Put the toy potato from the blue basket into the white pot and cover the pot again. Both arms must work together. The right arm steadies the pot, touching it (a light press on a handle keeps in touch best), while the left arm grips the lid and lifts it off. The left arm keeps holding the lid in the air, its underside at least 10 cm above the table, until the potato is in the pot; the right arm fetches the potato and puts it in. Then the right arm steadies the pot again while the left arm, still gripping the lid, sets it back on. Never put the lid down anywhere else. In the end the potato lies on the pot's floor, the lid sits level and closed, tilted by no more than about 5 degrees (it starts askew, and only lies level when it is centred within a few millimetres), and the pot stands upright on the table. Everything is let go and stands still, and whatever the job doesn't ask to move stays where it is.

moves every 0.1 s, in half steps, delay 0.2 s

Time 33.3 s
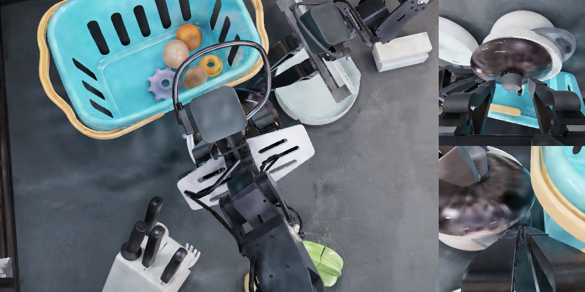C576 R508677312418541460451486586000 L502671298485569571410521461046

L491436504511498505500
L489438504511498505500
L488436505511498505500
L489438504511498505500
R503498497 L489438504511498505500
L489438504511498505500
L489438504511498505500
L489440504509498504500
L489438504511498505500
L493452504509500504500
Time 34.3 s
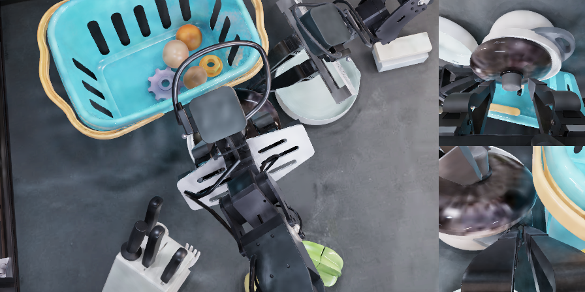C576 R509677311418542460451487586000 L502670298484568571410520461046

L491460502507500504500
L491460502507500504500
L494462501506500501500
L494462501505500503500
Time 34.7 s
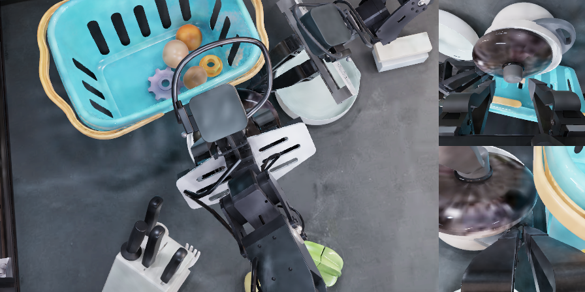C576 R509677311418542460451487586000 L502668299484567572410520461046

L491462502505498503500
L493462503507498504500
L493460503507500504500
L493460503507500504500
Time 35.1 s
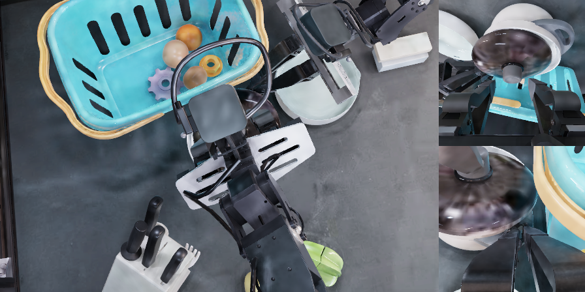C576 R509677311418542460451487586000 L502668298484567572410520461046

L493464503506500501500
L493462503506500501500
L495464503505500503500
L493460503507500504500
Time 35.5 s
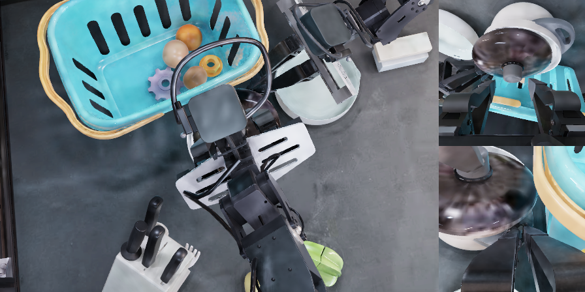C576 R509677311418542460451487586000 L502668299484567572410521461046

L491462502507498504500
R500502500 L495468505507500504500
L497474503
R500504500 L498478501503500503500
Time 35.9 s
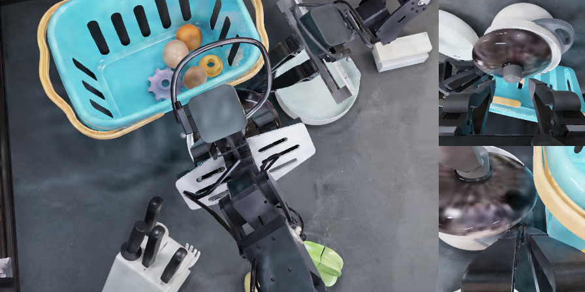C576 R509677311418542460451487586000 L502668299484567572410520461046

R500504500 L501484502
R500504500 L500482502
R500506500 L503488503
R500506500 L503490503501500502500
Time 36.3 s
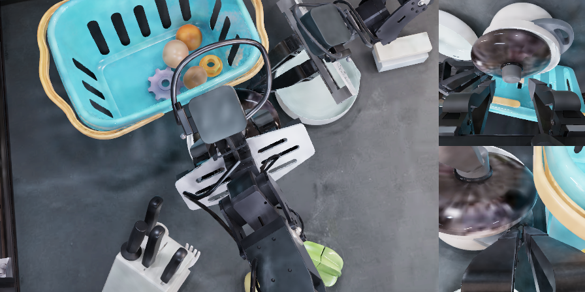C576 R509677311418542460451487586000 L502668298484567572410520461046

L503488503
L503488505
L505486505
L505486505
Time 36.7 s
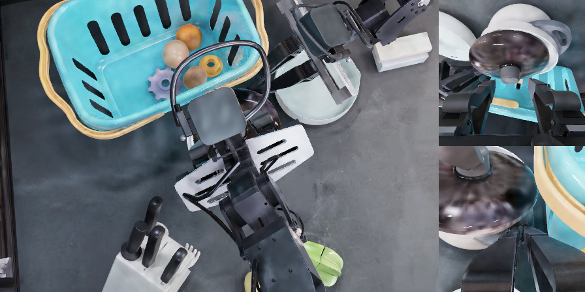C576 R509678311418542460451487586000 L501668298483567572410519460046

L505488505
L505486505
L505486505
L505488505
L505488505
L507486506
L505486505
L507488506
L505488505
L505490505
L501490502
L501490502
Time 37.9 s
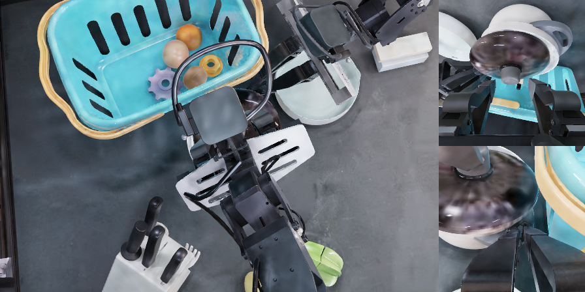C576 R509678311418542460451487586000 L502668298483567572410519461046

L499488504
L499488504
L500490502
L501490502
L500490502
L500490502
L500490502
L501490504
L500490502
L500490502
L500490502
L500494502
L499496504500500500500
L499500504
L499502504
L501502504500500502492
L501502504500500502492
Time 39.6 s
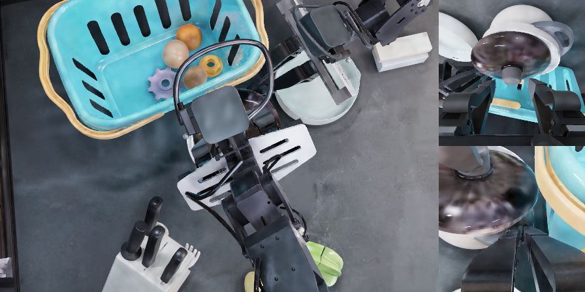C576 R509678311418542460451487586000 L502668298483567572410519461046

L499502504
L497502503
L497502503
hold
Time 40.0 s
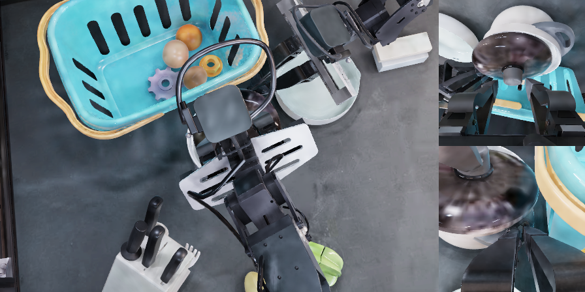C576 R509678311418542460451487586000 L502668298483568572410519461039

L500502502500500500462
L499500504500500500462
L500502502500500500475
L499500504502500500475
L499500504502500500475
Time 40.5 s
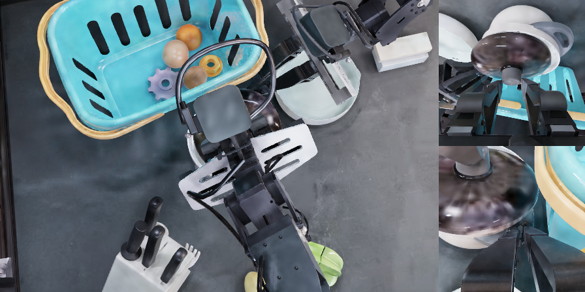C576 R509678311418542460451487586000 L502668298482567572410518461026

hold
hold
hold
L500504500
hold
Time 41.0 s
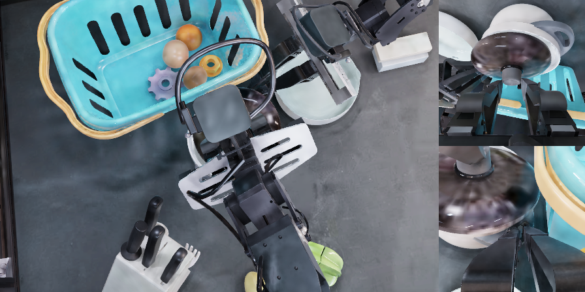C576 R509678311418542460451487586000 L502668299482567572410519461026

L500506500
hold
hold
hold
hold
L500504500
hold
L502504500
L500504500
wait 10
L500500500500500500515
L502502499498500500515
L500502500500500500513
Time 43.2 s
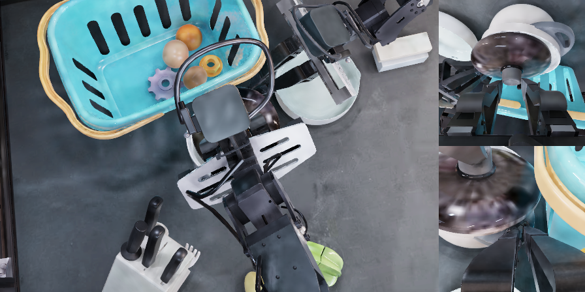C576 R509678311418542460451487586000 L502668299482567572410518461027

hold
L494496499
L492496498
L492494498
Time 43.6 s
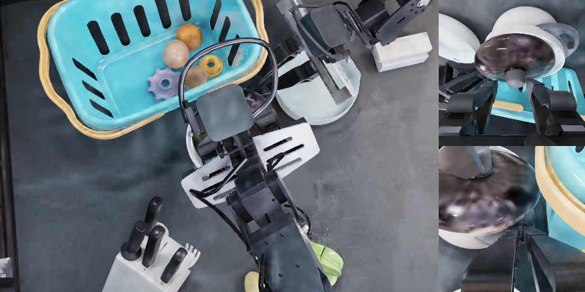C576 R509678311418541460451487586000 L503669299483567572410519461040

L492498498
L493502496
L491502496
L493500496
L493502494
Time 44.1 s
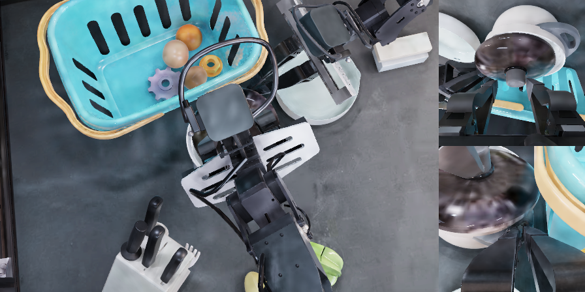C576 R509678311418541460451487586000 L503669299483567572410519461040

L491502494
L493500494
L493502494
L491502494
L493502494
L495502495
L497502495
L495502495
L497502495
L497502495
L495502495
L497502495
L497500495
L495498497
L497500497
L497498497
L497500495
L497500495
L497500495
L497500497
L497500497
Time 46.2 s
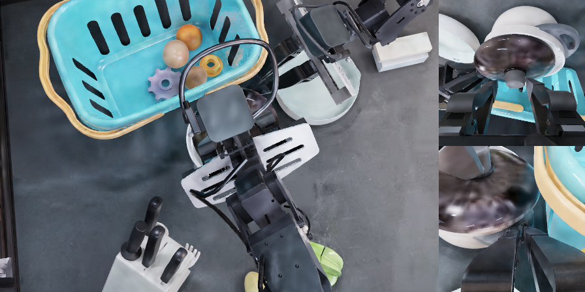C576 R509678311418542460451487586000 L503669299483567572410519461040

L497500495
L497498497
L497498497
L497502497
L497504495
L497506495
L497508495
L497506495498500500460
L497508495498500500460
L501506496499500498474
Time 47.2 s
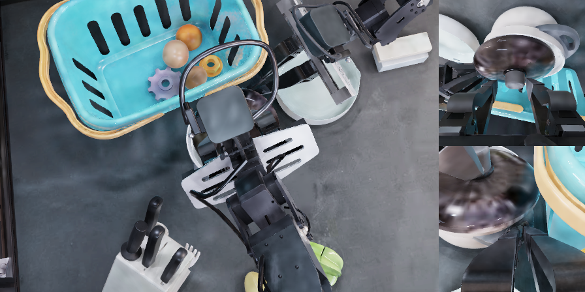C576 R509678311418542460451487586000 L503670299482567573410519461033

L499506496498500500474
L501504496498500500474
L500504498
L501504496
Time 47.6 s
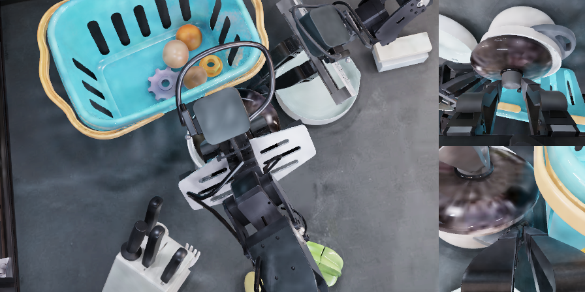C576 R509678311418542460451487586000 L502670299482567573410519461027

L500504498
L500504498
L499486498
L500470502
L502454500
L504442499
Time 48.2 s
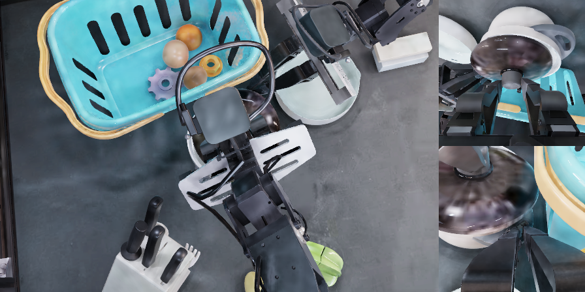C576 R509678311418542460451487586000 L502670298483568572410519461027

L512430493
L517420488508500502490
L527420473507500504490
L534430459
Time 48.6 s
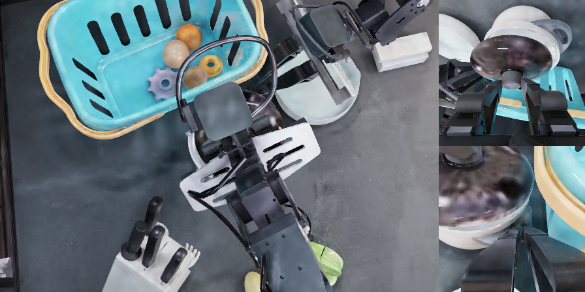C576 R509678311418542460451487586000 L503665297483569570410518460027

L534434444496500507490
L530438433491500512490
L525446436490502514490
L524450434490502516490
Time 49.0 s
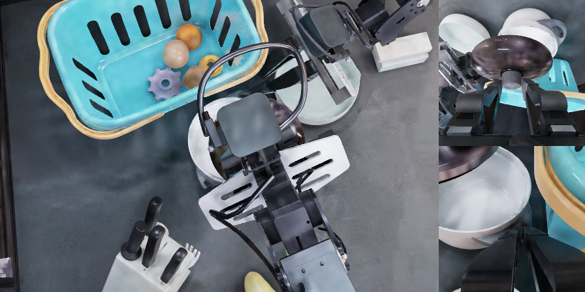C576 R509678311418542460451487586000 L508656290481569570410516460027

L525452430490500516490
L525454428490500516490
L529462431493502513490
L527476437496500507490
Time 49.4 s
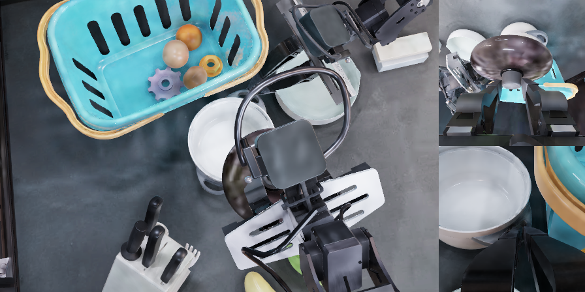C576 R509678311418542460451487586000 L513649279476572565409506459027

L523484446
L519490455
L515492464
L513494472
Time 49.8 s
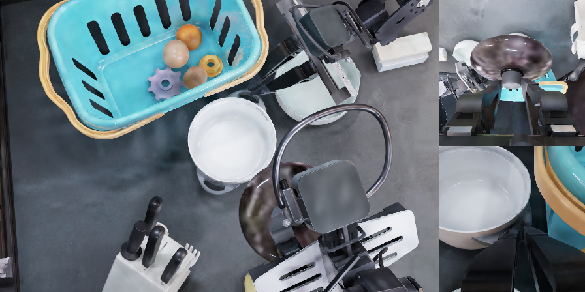C576 R509678311418542460451487586000 L518645269473573563409501460027

L512496476
L511496478
L509496481
L510496484
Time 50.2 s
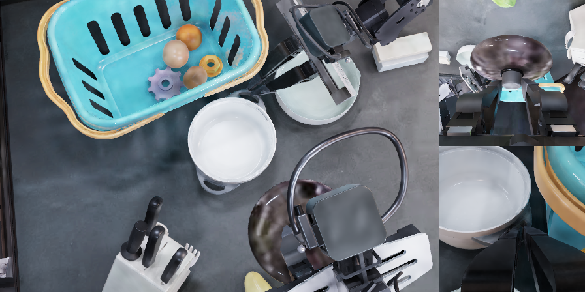C576 R509678311418542460451487586000 L520645265473573563409501460027

L509498481
L508498485
L502500490
L501498496
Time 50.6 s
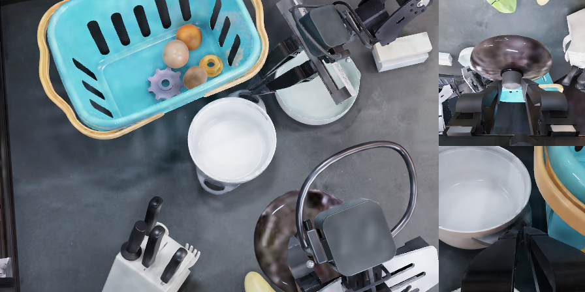C576 R509678311418542460451487586000 L521645262473573563409501459027

L499500496
L499500496
L501500496
hold
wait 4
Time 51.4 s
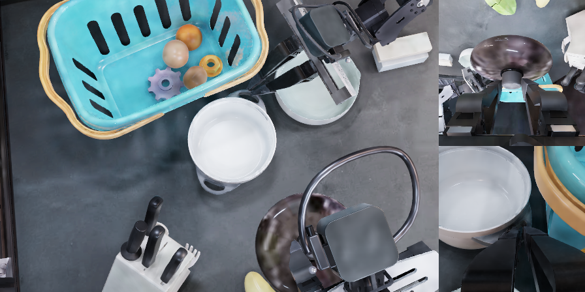C576 R509678311418542460451487586000 L522645261473573563409501459027

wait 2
R516488504500502498500
R531476507499504496500
R552460506494514490514
R567450506492522484506
R552450504491530479500
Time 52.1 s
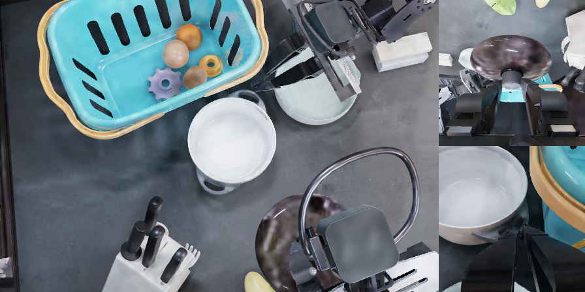C576 R511676313418543463454487588002 L522645261472573563409501459027

R532454503489536477500
R516456500490538475505
R507456497488540474506
R506454499488540472506
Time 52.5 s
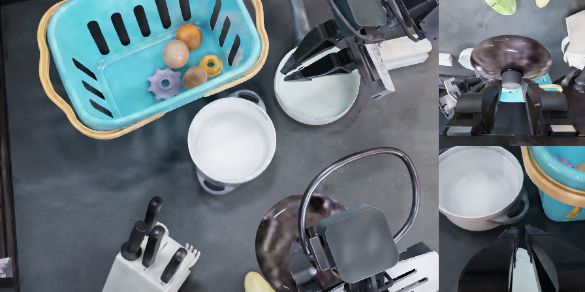C576 R519669314418551475469497595003 L522645261472572563409501459027

R507454497488540472500
R505456497488538474505
R500456498488538474500
R499460498488538474505
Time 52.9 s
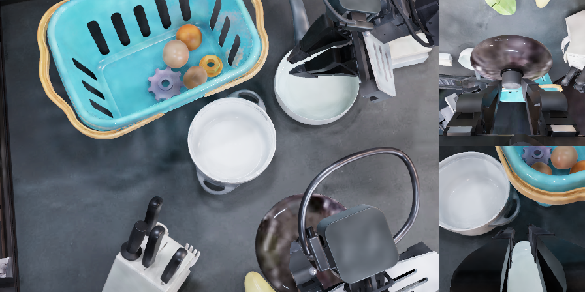C576 R520662314422562491493506600009 L522645261472572563409501459027

R495464497486540474500
R488466497486540474505
R482468498488540474500
R476472496486540474505
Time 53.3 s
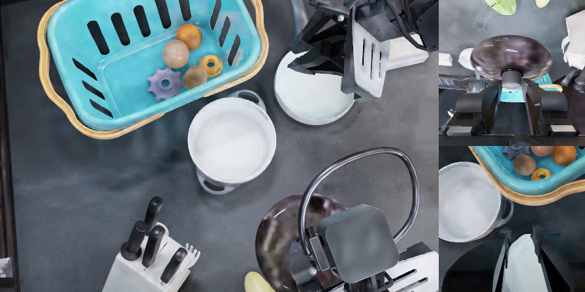C576 R519656315432573504518511598015 L522645261472572563409501459027

R472476497486540474500
R466482498486540474506
R460486497486540474500
R455488498486540474506
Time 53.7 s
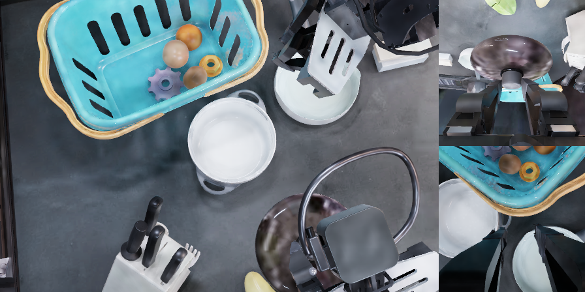C576 R515653315446583515543512590021 L522645261472572563409501459027

R453490497486540474500
R453490497486538474506
R452490495484538474500
R452490495485538476506
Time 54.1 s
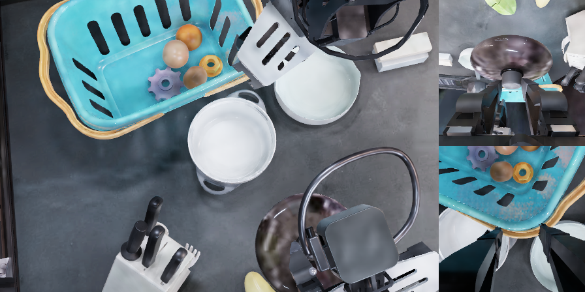C576 R507652316464591520566509575029 L522645261472572563409501459027

R450490494485538476500
R450490494485536476505
R450490494485538476500
R452492495485538476506
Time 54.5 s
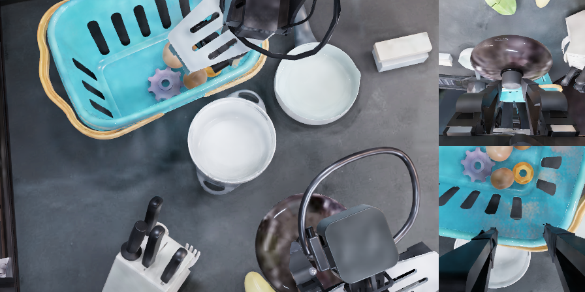C576 R498652317484597520582502557036 L522645261472572563409501459027

R450496494485538476500
R454510493487536476505
R460522495487536476500
R481548493490526483500
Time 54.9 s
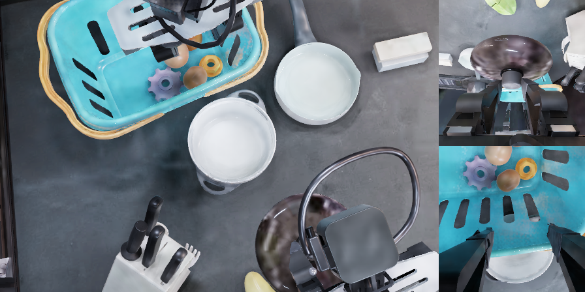C576 R490652318503599515593492535042 L522645261472572563409501459027

R497566497493518488500
R507562497496508493500
R506554499499504496500
R506548501
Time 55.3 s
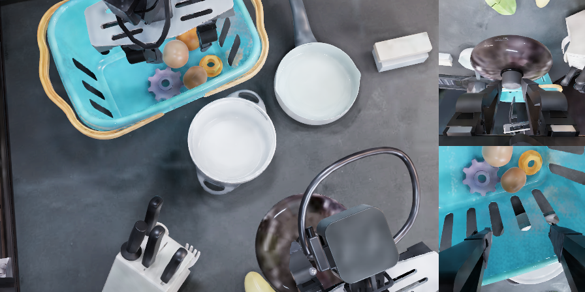C576 R487660317514599508596485522044 L522645261472572563409501459027

R504542501
R504532501
R504526499
R505522497
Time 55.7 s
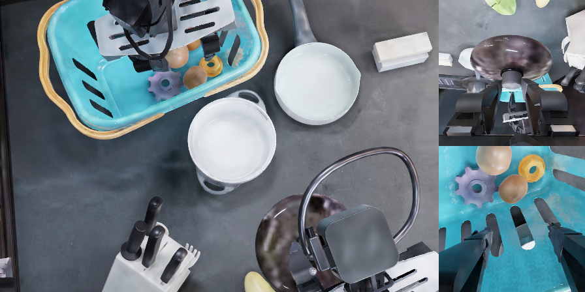C576 R487667318515599508597484520044 L522645261472572563409501459027

R504522499
R504520499
R504520499
R505520497
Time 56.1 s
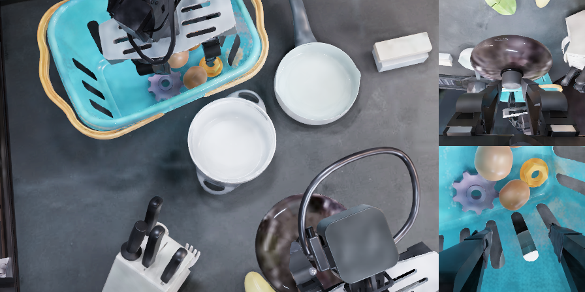C576 R488671318515599508597484520044 L522645261472572563409501459027

R505516497
R505508495
R505506497
R503502497
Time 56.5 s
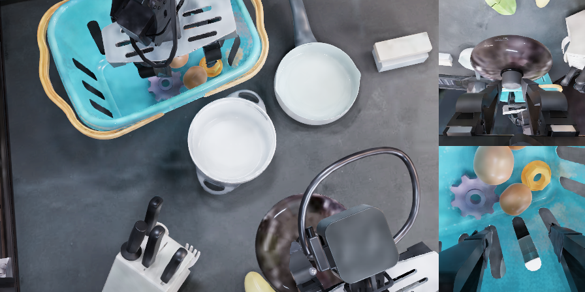C576 R488674319515599508597484519044 L522645261472572563409501459027

R503502497
R502502499
R503502497
R503502497
R503502497
R502502499
R503502497
R502502499
hold
R501502496
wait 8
R500518502
R501534504
R502544509
R502544509
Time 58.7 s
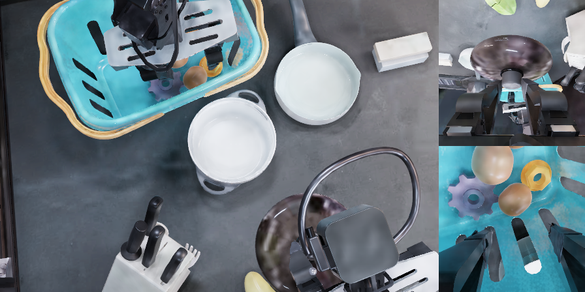C576 R488676318515599508597483520044 L522645261472572563409501459027

R503532507
R503526507
R504522507
R503516507
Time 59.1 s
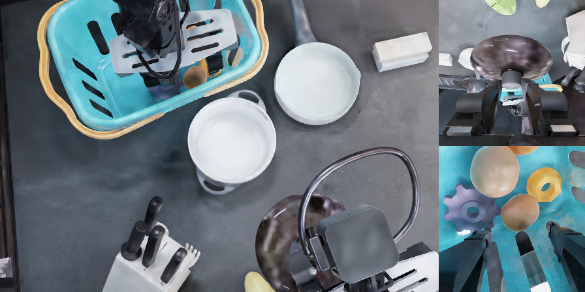C576 R488682319515599508597484520044 L522645261472572563409501459027

R503514507
R505516505
R503516507
R505516505
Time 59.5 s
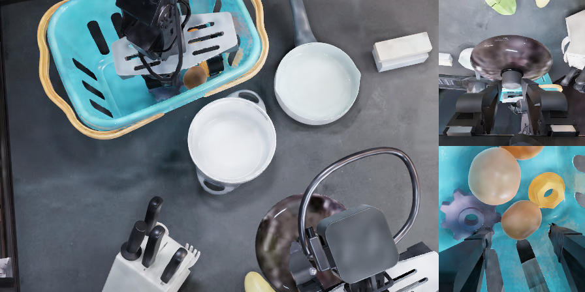C576 R489685319515599508597484520044 L522645261472572563409501459027

R505518505
R505516505
R504510507
R503506507
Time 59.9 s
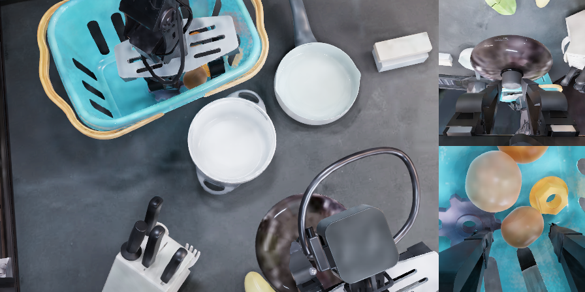C576 R489687319515599508597484520044 L522645261472572563409501459027

R503504507
R503502507
R503504507
R503504505
R503504507
R503502505
R503502507
R503504507
R503502507
R503502507
R503504507
R503504507
R501502504
R503504507
R503502505
R503502507
R503504507
R503504505
R503502505
R503502505
R503504507
R503504507
R503504507
R503502505500502498460
R501500504500502500460
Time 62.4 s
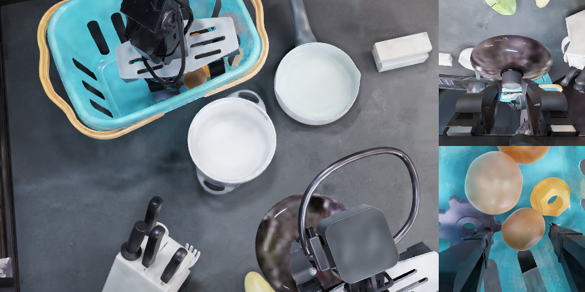C576 R489688319515599507597484520044 L522645261472572563409501459027

R501500504500500500467
R501500506502500500467
R497476503502500500467
R492450500
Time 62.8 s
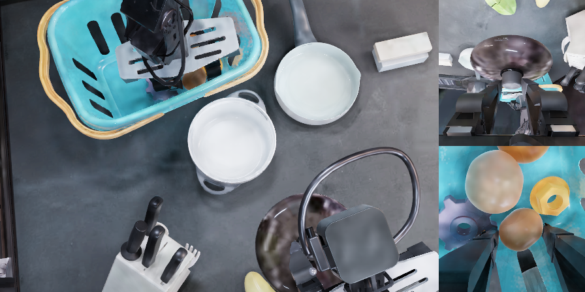C576 R489688319515599507597484520033 L522645261472572563409501459027

R485410494
R478382491
R475368494499500504490
R473362494499498506490
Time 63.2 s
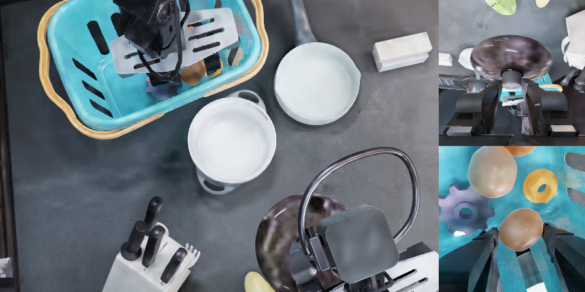C576 R489679318516598509596483522033 L522645261472572563409501459027

R489372477500490510490
R503382462501482515490
R529424447501482515490
R545462441501486513490
